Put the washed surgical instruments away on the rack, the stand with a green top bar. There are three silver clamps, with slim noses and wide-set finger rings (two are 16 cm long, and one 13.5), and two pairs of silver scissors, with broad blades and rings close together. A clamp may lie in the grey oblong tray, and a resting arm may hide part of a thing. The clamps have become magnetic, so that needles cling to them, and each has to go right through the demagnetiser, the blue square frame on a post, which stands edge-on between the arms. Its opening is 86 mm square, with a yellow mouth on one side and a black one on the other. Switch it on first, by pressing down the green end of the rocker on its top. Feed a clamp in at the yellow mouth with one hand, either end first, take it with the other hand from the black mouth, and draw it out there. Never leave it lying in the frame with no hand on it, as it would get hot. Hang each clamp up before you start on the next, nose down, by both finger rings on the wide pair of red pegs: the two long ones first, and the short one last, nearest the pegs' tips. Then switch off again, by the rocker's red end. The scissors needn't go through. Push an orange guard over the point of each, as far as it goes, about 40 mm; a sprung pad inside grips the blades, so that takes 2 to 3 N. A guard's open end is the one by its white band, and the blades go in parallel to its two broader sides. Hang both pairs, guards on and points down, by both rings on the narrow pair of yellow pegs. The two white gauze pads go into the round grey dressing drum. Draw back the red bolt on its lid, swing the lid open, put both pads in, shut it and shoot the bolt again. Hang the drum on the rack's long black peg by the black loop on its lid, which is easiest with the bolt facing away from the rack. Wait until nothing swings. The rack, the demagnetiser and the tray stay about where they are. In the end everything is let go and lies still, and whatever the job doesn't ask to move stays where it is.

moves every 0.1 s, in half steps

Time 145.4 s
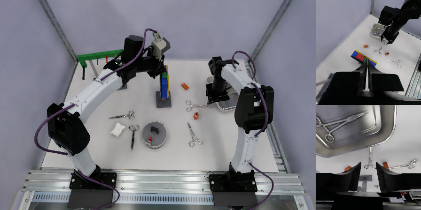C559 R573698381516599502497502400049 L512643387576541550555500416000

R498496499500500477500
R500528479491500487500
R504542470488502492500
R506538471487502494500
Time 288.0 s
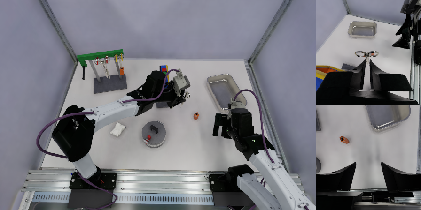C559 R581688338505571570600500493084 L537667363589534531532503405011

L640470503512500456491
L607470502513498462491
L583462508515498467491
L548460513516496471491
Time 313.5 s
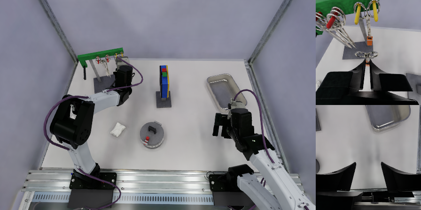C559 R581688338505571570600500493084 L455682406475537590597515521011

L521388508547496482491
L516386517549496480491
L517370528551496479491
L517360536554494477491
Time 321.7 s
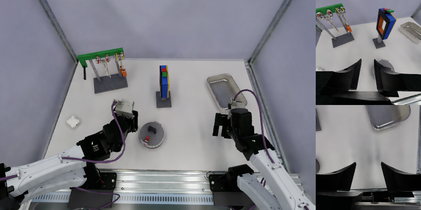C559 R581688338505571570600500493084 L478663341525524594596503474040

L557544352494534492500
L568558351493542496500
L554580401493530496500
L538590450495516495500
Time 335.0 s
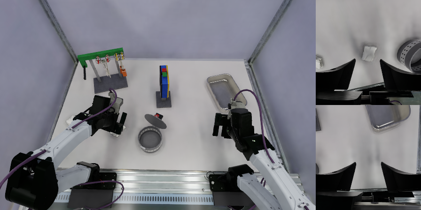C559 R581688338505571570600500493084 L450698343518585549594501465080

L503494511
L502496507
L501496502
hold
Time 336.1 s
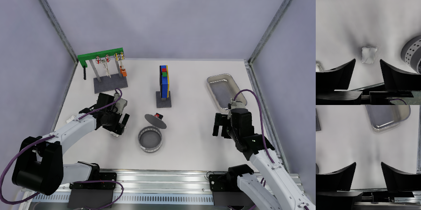C559 R581688338505571570600500493084 L450704344517591538590501456080

L512526524495516503500
L506524508498510501500
L504522499498508499500
L504518495498506499500
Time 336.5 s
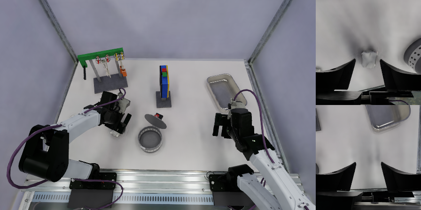C559 R581688338505571570600500493084 L451707346518592535588501453080

L503514490
L501512490
L501510490
L501510490496502501494
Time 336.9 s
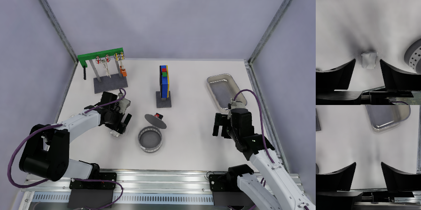C559 R581688338505571570600500493084 L451708347518592535588501452080

L499510487496502501494
L499508487496502501488
L501506490498502501488
L501502496498502499488
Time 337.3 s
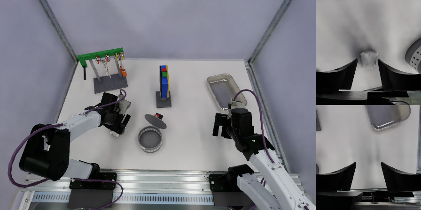C559 R581688338505571570600500493084 L451709345518592534587501451065

L501500498500502500488
L500500500500500500488
L498500499500500500488
L498500499500500500488
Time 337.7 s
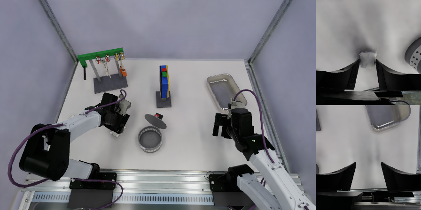C559 R581688338505571570600500493084 L451709345518592534587501451051

L498500499500500500488
L498500499500498500488
L498500499500498500488
L498500499500498500488
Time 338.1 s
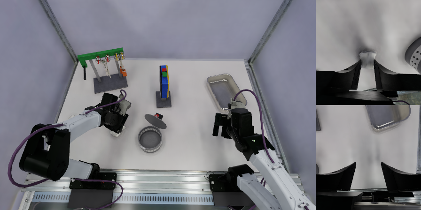C559 R581688338505571570600500493084 L451709345518592533587501450037

L499498502500498500488
L499498502500498500494
L499498502500498500494
L492484475489500503494
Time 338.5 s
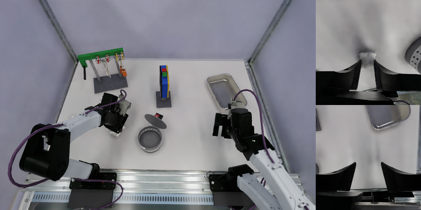C559 R581688338505571570600500493084 L451709345518593533587500450037

L485468448478500506504
L500432448480508505500
L521394460491516502500
L565384468502540499500
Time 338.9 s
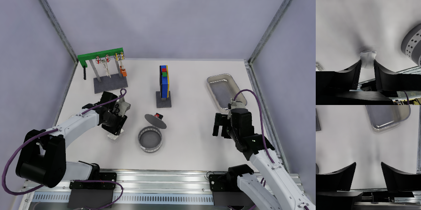C559 R581688338505571570600500493084 L452701339518595526585499447037

L600392461505562495500
L613418442501580496500
L611434435499586498500
L601440441499590498500
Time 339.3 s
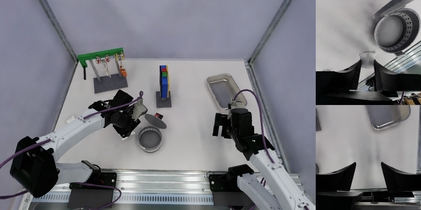C559 R581688338505571570600500493084 L469690332529594520559499419037

L597440448501592496500
L589446456499592496500
L583456456499594498500
L571464461499594498500
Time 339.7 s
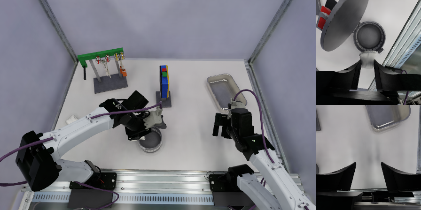C559 R581688338505571570600500493084 L481684327536593508524499403037

L564468464499596498500
L552472475501596496500
L548474484501594496500
L538482498502582494500
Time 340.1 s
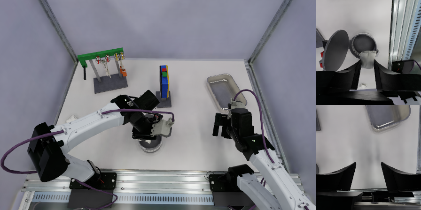C559 R581688338505571570600500493084 L491681324535593491476499403037

L531488507502570494500
L525504509504548495500
L520514510504532495500
L510518501499520496500
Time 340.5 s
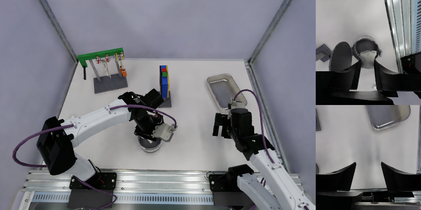C559 R581688338505571570600500493084 L494683326533593485456501410037

L503522497497512497500
L500520492494508498500
L499516487494506500500
L502508492494504500500
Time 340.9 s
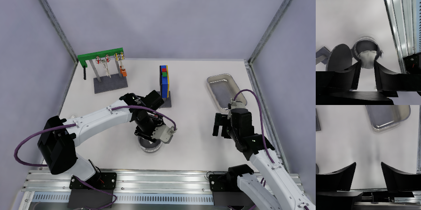C559 R581688338505571570600500493084 L494685326533593484452502412037

L502506492494504498500
L502504492494502498500
L502504492
L500504492
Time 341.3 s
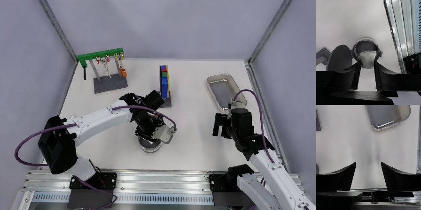C559 R581688338505571570600500493084 L494685325534593483451501413037

L500504494
L499504496
hold
hold
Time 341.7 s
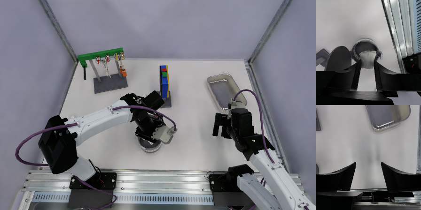C559 R581688338505571570600500493084 L495686325534592481451500413037

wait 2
L511510511505496497490
L525520521508492492490
L527538524508490492490
L525550521506490493490
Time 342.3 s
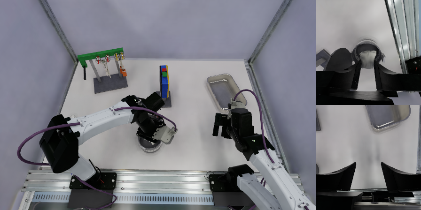C559 R581688338505571570600500493084 L496690326536592483452502412037

L517560515503492497490
L511564511502494499490
L506558508502496501490
L503550505502496501490
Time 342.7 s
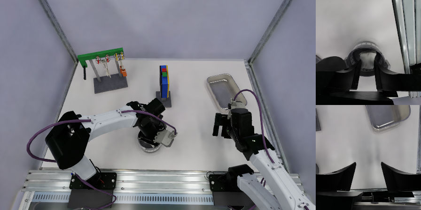C559 R581688338505571570600500493084 L496700326534592482453500412037

L501536504502496501490
L499528502501496502490
L501514504
L503506505
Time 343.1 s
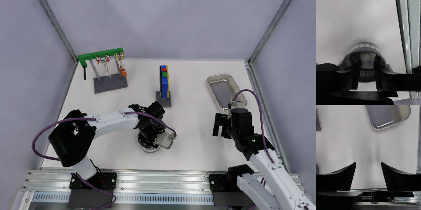C559 R581688338505571570600500493084 L495705325533592481453499412037

L503500505
L501500504
L501500504
hold
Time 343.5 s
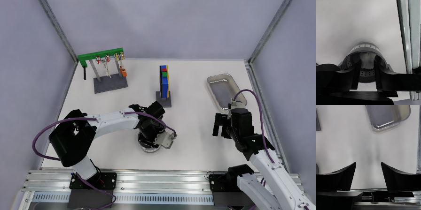C559 R581688338505571570600500493084 L496705325534592481454499411037

L501500504502496501514
L499500504502498501514
L499500504502498501512
hold
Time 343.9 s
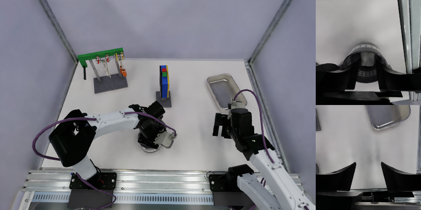C559 R581688338505571570600500493084 L496705326534592482455499411050

hold
hold
hold
L480482482493500509500
L460464464485500517500
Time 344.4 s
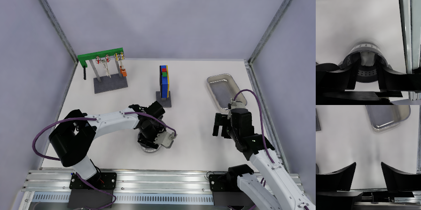C559 R581688338505571570600500493084 L495705325533593482455498411050

L479418480492500508500
L507372504503500497500
L502366521509480490505
L481384524511460491505
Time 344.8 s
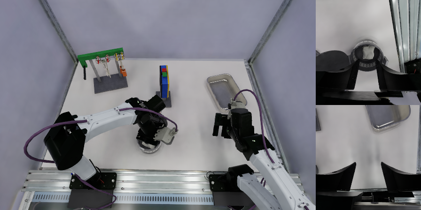C559 R581688338505571570600500493084 L495694326532593482456498410051

L436430520505438497500
L413462528502426499500
L399488528500418500505
L395500527498418501500
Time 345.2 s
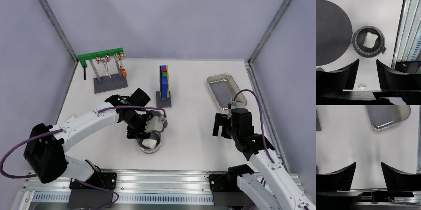C559 R581688338505571570600500493084 L484686329537593495487500401056

L402498531501418498508
L405496536503418497505
L405496536505418497508
L405496538505418497505
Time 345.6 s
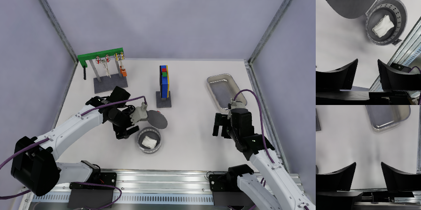C559 R581688338505571570600500493084 L465688333535593511534499406066

L406496539507418498500
L404498540507418498500
L404498540506418500500
L402500541506416500500
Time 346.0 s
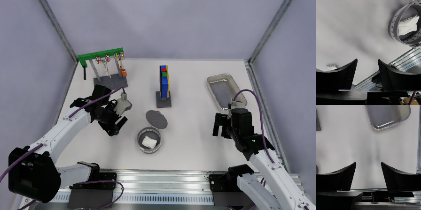C559 R581688338505571570600500493084 L449689338526593524570499428067

L401498543508416500509
L399498543510416501509
L397496542510416501511
L397498542510416501505
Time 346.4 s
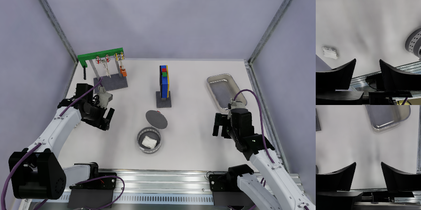C559 R581688338505571570600500493084 L433689342513593535594500465078

L396500540508414502500
L395504542506414502500
L393500541506414502500
L390494546507412504500
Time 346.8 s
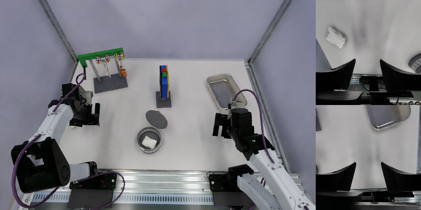C559 R581688338505571570600500493084 L419693343498594533600500507080

L388484552511412505500
L387478558512412508500
L385478556512414508500
L383480555512414509500
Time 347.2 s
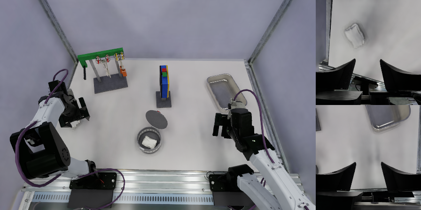C559 R581688338505571570600500493084 L404694348484595528588501548080

L390478555514426510500
L396476554514434510500
L418488550516454511500
L437500547516470511500
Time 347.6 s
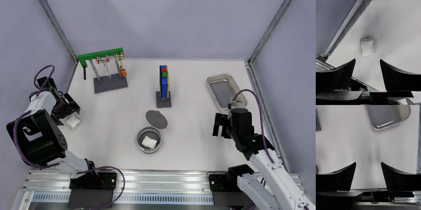C559 R581688338505571570600500493084 L392695352475594524570501572080

L465510530511484507500
L478514519507492506500
L482508512505494505500
L485504508503496505500
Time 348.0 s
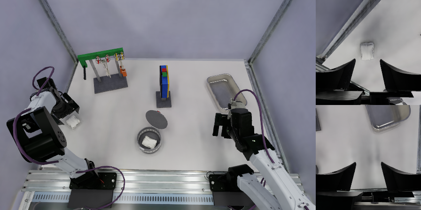C559 R581688338505571570600500493084 L390697355473593525567499574080

L486502505501496504500
L486500505
L486498505501498504500
L486498505501498504500
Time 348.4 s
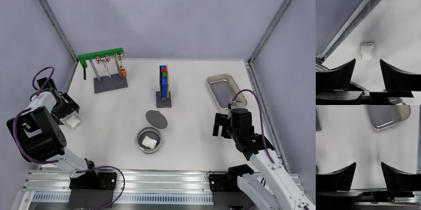C559 R581688338505571570600500493084 L390698355473593524566500575080

L488498505
L490496506
L492494506
L494494507
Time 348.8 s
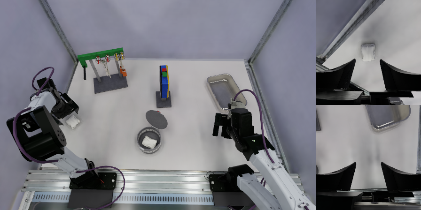C559 R581688338505571570600500493084 L389698354472593524566501575080

L496494505
L498494506
L498494506
L498494506
L498494506
L498494506
L499496502
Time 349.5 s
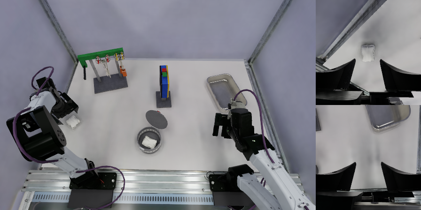C559 R581688338505571570600500493084 L388698355471593524566500576080

hold
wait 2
L495514511507500504500
L487528523512498508500
L492550514509498505500
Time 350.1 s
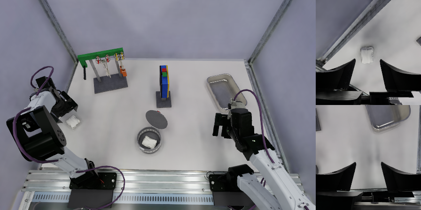C559 R581688338505571570600500493084 L387697358469591529566499576080

L502572492500498500500
L513576477491498495500
L516564471489498493500
L512540480493498496500
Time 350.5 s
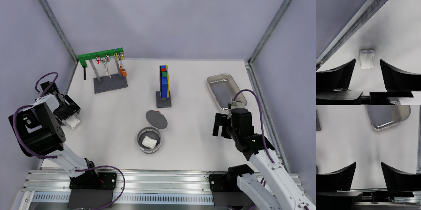C559 R581688338505571570600500493084 L387706357470592527566500576080

L509528482
L509522484
L509522482
L510522480495498496494
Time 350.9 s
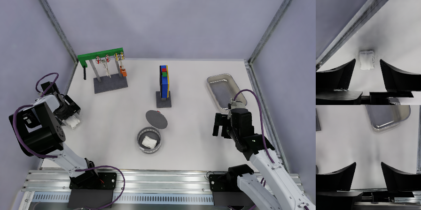C559 R581688338505571570600500493084 L387706357469591527566499576080

L512522480495498496494
L510520480495498496488
L505512489497498497488
L501504496500498500488
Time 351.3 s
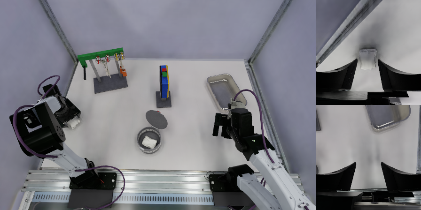C559 R581688338505571570600500493084 L388709355471592525565500576065

L500500500500498500488
L500498500500500500488
L500498500500500500488
L500498500500500500488
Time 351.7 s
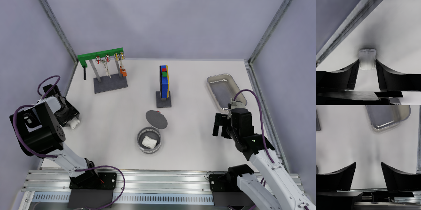C559 R581688338505571570600500493084 L388709355471592525565500576049

L500498500500500500488
L500498500500500500488
L500498500500500500488
L500498500500500500494
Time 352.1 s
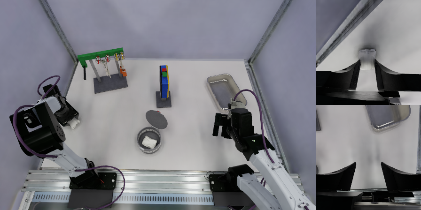C559 R581688338505571570600500493084 L388709355471592525565500576043

L500498500500500500494
L505476489495500496494
L512454478489500495504
L528428481493522496500
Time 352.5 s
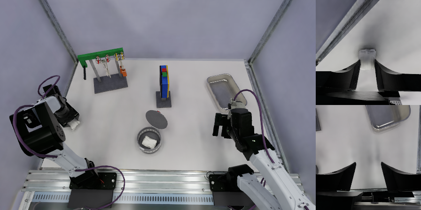C559 R581688338505571570600500493084 L389708353473594521565502576043

L541402493502544499500
L567402498510568501500
L589416500512584501500
L613444488507592498500
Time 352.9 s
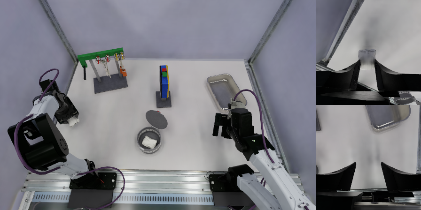C559 R581688338505571570600500493084 L396695352476592532581501558043

L627474468497596495500
L629490452491594493500
L627490454491594495500
L624488455495594495500
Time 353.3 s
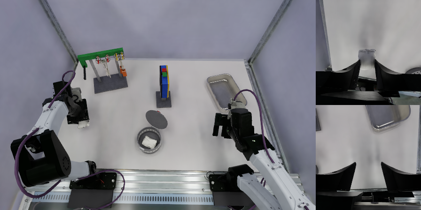C559 R581688338505571570600500493084 L413692347491593537598502519043

L624486457497594495500
L621484459497594495500
L621482461497594495500
L621484461497594495500
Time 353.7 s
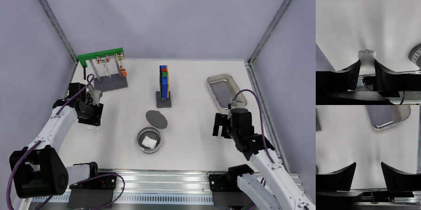C559 R581688338505571570600500493084 L430690343507593537597502476043

L620486456497592495500
L618486456495592495500
L618486454495592495500
L618484456495592495500
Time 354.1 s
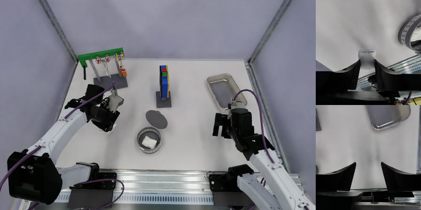C559 R581688338505571570600500493084 L446689338521593529578502437043

L619478460498594493500
L620472464500594494500
L621468469500594492500
L619468466498594493500
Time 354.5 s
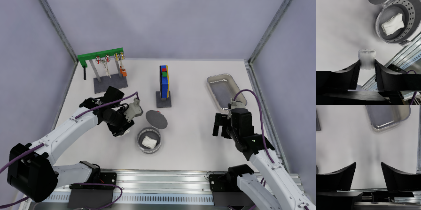C559 R581688338505571570600500493084 L463687333531594516543501410043

L618470464496594493500
L618470462495594495500
L619470460494594492500
L618468464496586491500
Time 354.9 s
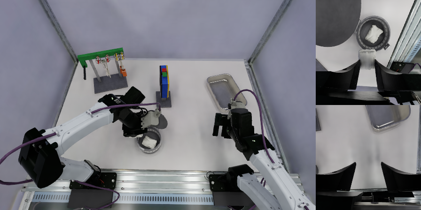C559 R581688338505571570600500493084 L480684330534594501501501400043

L616466470499578489500
L593482478501558490500
L571500482501542488500
L534516480496526493500
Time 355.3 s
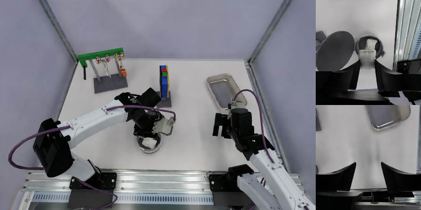C559 R581688338505571570600500493084 L491683329534594494476502403043

L519522482493516494500
L512518480491512495500
L510516478490510497500
L512510478491510495500
